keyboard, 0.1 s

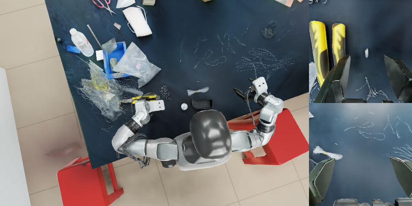R 429 864 232, -43 60 68, 86 4 51, 82. L -11 1003 131, 21 98 3, 16 -1 -99, 48. Camera 1041, 1 99 17, 100 -1 0

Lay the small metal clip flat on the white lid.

L> a1 f1
